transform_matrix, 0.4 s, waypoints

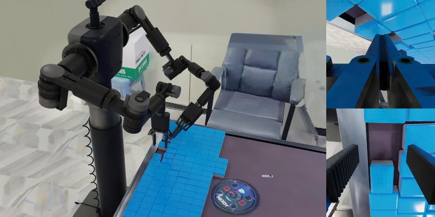R 352 -88 61, 0 0 -100, 100 4 0, 54. L 393 -3 70, -44 -65 -62, 82 -57 0, 0. Camera 872 -1473 1293, -28 78 -56, 94 34 0
right matrix: -0.041 0.999 -0.003 0.352 0.999 0.041 0.000 -0.088 0.001 -0.003 -1.000 0.061; gripper: 0.054
left matrix: 0.349 0.825 -0.445 0.393 0.507 -0.566 -0.650 -0.003 -0.788 0.002 -0.616 0.070; gripper: 0.000

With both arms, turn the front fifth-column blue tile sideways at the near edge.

right matrix: -0.038 0.999 -0.001 0.351 0.999 0.038 0.000 -0.085 0.000 -0.001 -1.000 0.064; gripper: 0.055
left matrix: 0.351 0.824 -0.445 0.398 0.503 -0.567 -0.653 -0.002 -0.790 0.005 -0.613 0.072
